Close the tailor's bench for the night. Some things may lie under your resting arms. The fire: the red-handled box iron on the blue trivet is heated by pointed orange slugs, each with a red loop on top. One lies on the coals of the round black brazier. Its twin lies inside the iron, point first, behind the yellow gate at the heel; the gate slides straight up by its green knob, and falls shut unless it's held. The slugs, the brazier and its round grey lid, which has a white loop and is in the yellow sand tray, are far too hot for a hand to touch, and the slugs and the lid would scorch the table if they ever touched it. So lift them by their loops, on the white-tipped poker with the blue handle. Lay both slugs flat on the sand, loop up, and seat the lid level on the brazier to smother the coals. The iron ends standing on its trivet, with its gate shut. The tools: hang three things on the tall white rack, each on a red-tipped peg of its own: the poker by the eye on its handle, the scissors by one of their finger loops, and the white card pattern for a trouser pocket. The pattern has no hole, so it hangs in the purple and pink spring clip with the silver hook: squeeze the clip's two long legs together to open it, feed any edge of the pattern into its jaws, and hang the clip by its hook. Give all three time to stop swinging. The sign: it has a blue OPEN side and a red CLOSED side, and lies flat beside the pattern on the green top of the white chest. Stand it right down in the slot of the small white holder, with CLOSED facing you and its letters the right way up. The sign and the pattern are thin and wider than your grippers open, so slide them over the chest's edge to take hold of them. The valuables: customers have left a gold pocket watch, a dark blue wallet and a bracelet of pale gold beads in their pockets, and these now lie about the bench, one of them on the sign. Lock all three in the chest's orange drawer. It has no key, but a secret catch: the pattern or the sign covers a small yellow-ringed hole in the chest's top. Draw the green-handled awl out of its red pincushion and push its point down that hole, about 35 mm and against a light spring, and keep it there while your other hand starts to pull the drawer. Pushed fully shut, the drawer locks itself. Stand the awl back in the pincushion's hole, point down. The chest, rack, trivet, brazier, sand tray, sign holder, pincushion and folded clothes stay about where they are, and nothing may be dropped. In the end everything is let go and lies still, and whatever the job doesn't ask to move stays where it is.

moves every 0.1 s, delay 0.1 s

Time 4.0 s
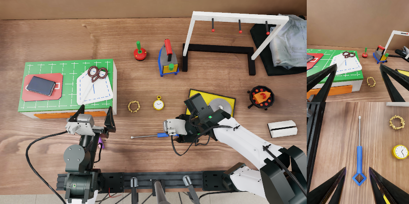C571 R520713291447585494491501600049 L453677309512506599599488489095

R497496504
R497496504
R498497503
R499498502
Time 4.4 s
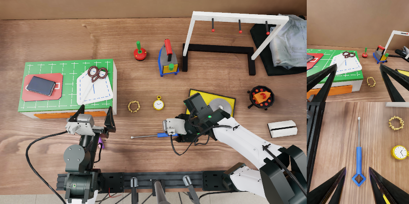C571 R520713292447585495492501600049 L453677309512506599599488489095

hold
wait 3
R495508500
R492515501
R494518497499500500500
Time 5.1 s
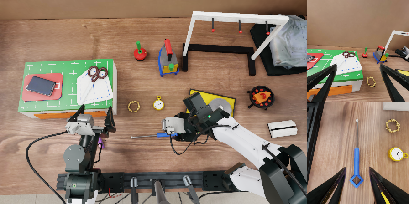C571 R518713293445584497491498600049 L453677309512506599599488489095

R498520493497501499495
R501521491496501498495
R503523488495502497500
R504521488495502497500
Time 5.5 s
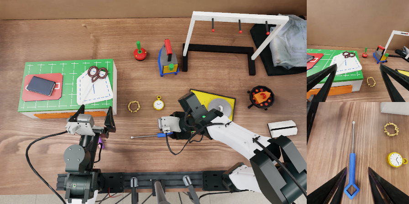C571 R514716295443582499491495599045 L453677309512506599599488489095

R504519488495501497492
R504518488496501496492
R504518488496500497500
R504518488497500497500
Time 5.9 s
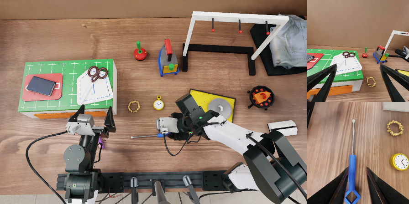C571 R512719295443582498491496600037 L453677309512506599599488489095

R506517488496500497500
R507514488496500496500
R508512489496501497500
R508510490497501497500
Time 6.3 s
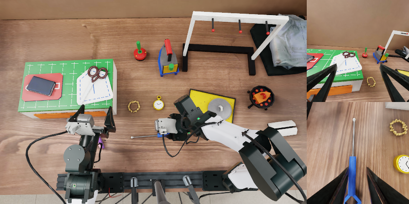C571 R512721295443582498491496599037 L453677309512506599599488489095

R508510490497501497500
R508510489497500497500
R506508492498500498500
R504505495
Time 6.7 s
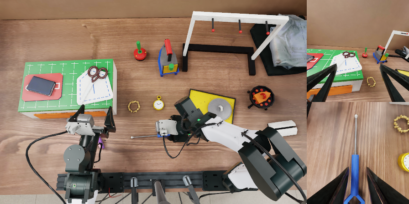C571 R513722293445583496491498600037 L453677309512506599599488489095

R502503498
hold
hold
hold
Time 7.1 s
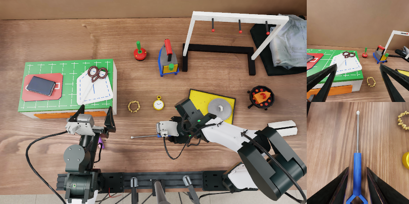C571 R514723292445584496491499600037 L453677309512506599599488489095

hold
R500500500500500500463
R500500500500500500463
R500500500500500500487
R500500500500500500486
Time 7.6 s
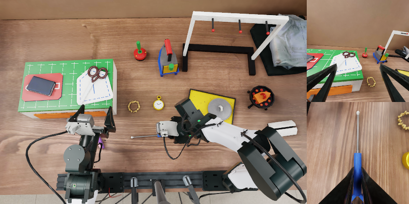C571 R514723292445584496491499600015 L453677309512506599599488489095

R500499500500500500486
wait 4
R497490504502500501490
R494480508504500503490
R497464510504504503490
R498449513504507504490
R501453518505515505490
R505466521505521505490
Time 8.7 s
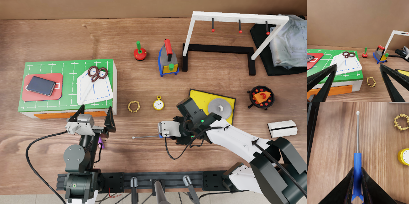C571 R515716291446584497494500600015 L453677309512506599599488489095

R512480517502525503490
R518489514499528501490
R521492513498529501490
R521492514499530501490
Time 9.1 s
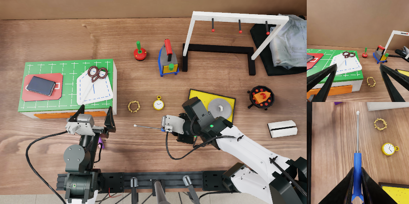C571 R518710294445583511516497599015 L453677309512506599599488489095

R521491514500531501490
R521491514500531501490
R521492514499531502490
R521492513499530501490
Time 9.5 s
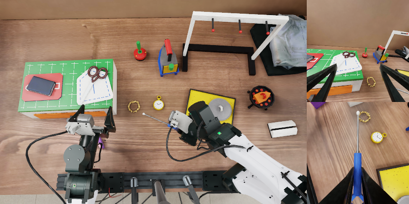C571 R524709297450583525543498590015 L453677309512506599599488489095

R522493512499530501490
R523493512499530501490
R524494511499531501490
R524494511499531500490
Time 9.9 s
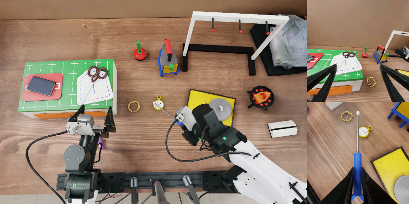C571 R529707299458583536565500576015 L453677309512506599599488489095

R525493511499531500490
R525492511500531500490
R523490512501531501490
R522488513502531501490
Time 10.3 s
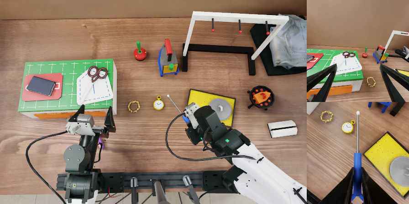C571 R537707300471585543584502554016 L453677309512506599599488489095

R522486514503531501490
R521483515504530502490
R520480518505531502490
R520477519506531502490
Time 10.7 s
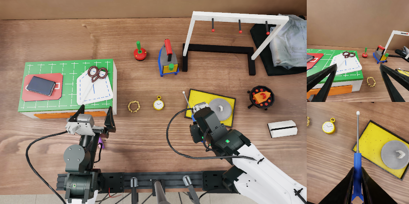C571 R544708301486587547596501528016 L453677309512506599599488489095

R520478520506531502490
R521480519505531502490
R522480518505531501490
R523480518505532501490
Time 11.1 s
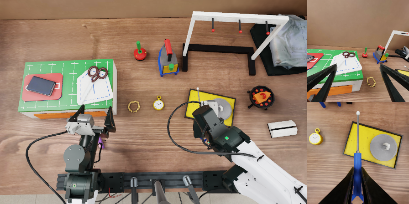C571 R549706303499588548600501501016 L453677309512506599599488489095

R523479518506532501490
R523479518506532501490
R523480518506532501490
R523480518506532501490
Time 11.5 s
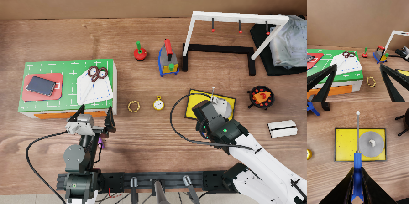C571 R555704304513589545596499473016 L453677309512506599599488489095

R524481517506531500490
R524481517507531500490
R524481516507531499490
R524481516506531499490
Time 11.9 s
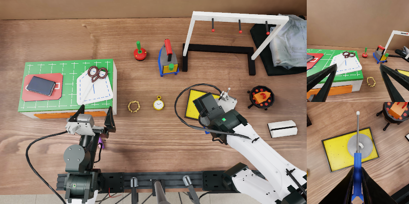C571 R562703306526589538584498446016 L453677309512506599599488489095

R524481516507530499490
R523481516507530499490
R524482515506530499490
R524483515506530498490
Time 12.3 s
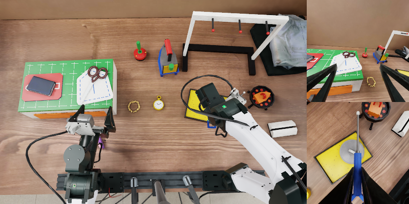C571 R568701308536589527565497424016 L453677309512506599599488489095

R518484514507522498490
R513491512507515498490
R510496510506510498490
R510499508504507497490
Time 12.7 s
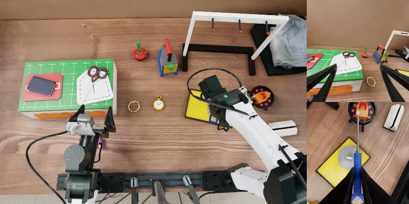C571 R571700309540589521550498413016 L453677309512506599599488489095

R509500509504506497490
R510501508504506497490
R511503506503506496490
R511504504503505496490
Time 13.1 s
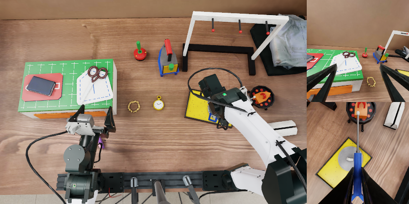C571 R571702310541589520546499411016 L453677309512506599599488489095

R511503503502504496490
R511500502502504496490
R510498503502503496490
R510498503502503496490
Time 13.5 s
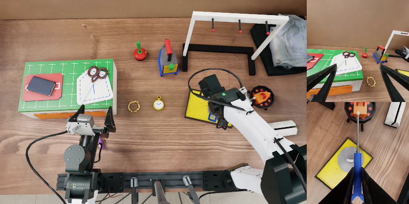C571 R572703311541589520543500410016 L453677309512506599599488489095

R510498503502503496490
R510497502502502496490
R508497502501502496490
R505498501
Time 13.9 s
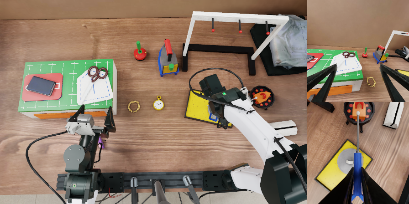C571 R573703311543588520542500409016 L453677309512506599599488489095

R503498501
R501498501
hold
hold
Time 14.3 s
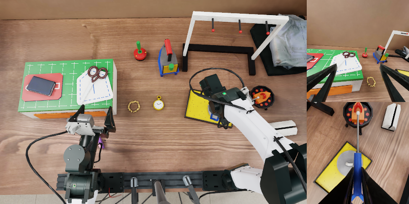C571 R574703311545587520541500409016 L453677309512506599599488489095

hold
R501504501
R502508502501500500490
R502511502
R502510499
R504509498
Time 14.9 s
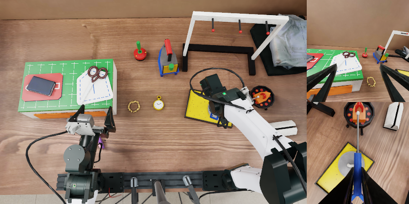C571 R574704312545587521540502408016 L453677309512506599599488489095

R505508500498498499490
R507507500498498499490
R507506500
R506505500499498499490
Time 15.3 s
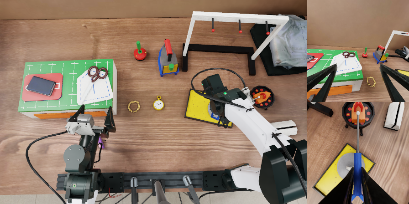C571 R576706313545587521539502408016 L453677309512506599599488489095

R504505499
R502504498
R501503497498498499490
R501503498
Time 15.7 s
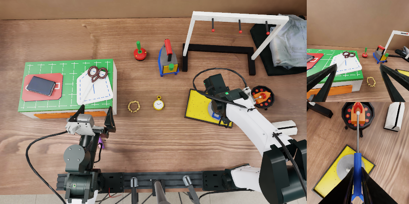C571 R577706313546586521539502408016 L453677309512506599599488489095

R500503498
R500503498
R500503498
R500502499
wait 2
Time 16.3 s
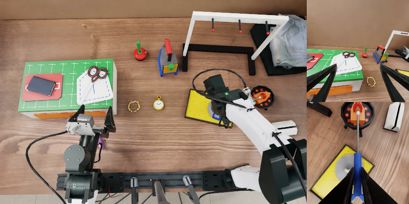C571 R577707313546586520540500408016 L453677309512506599599488489095

hold
R502501501
R504501502
R507501503499499500490
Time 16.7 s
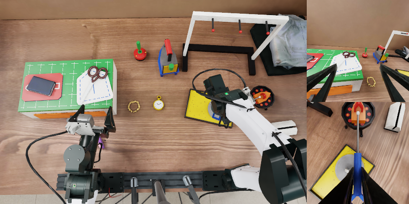C571 R578707313546586521540501409016 L453677309512506599599488489095

R509501503
R509500503
R508500502
R508500503498498501490
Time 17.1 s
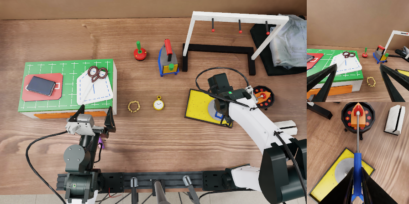C571 R581707314546586521541500409016 L453677309512506599599488489095

R508500504498497501490
R504501503
R503501503500499501490
R504501503
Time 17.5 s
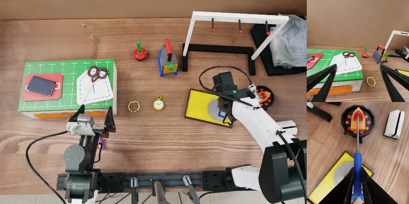C571 R583707315547586520542499409016 L453677309512506599599488489095

R506501503
R506501503500501502490
R504501502
hold
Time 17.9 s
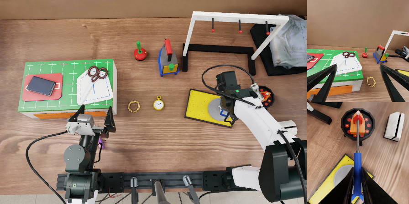C571 R586707316547586520541499409016 L453677309512506599599488489095

R499500502
R498500502
R498500502
R497500502
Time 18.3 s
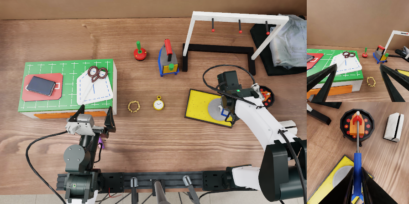C571 R587707316547586520541499409016 L453677309512506599599488489095

R497500502
R498500502
R498499502
R499499502
R499499502
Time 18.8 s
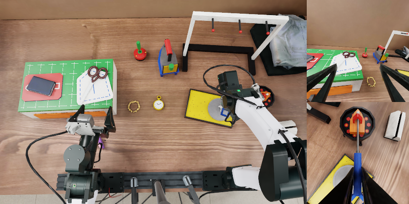C571 R586708316546587520541499409016 L453677309512506599599488489095

R499498502
R500498502
R500498502
R500498502
R500498502
R500498502
R500498502
R500498502
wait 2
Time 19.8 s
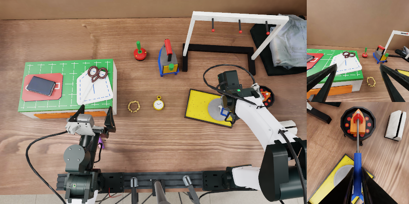C571 R586708317545587520541500409016 L453677309512506599599488489095

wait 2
R503496501501500499490
R506493502502501498490
R505483502503500495490
R502473502504499493490
R502475500503499493490
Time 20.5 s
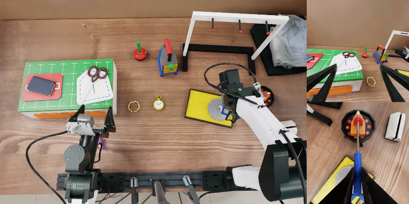C571 R587706317546586520540500408016 L453677309512506599599488489095

R502481502504499494490
R502488501503500495490
R501491500502500496490
R501491500502500496490
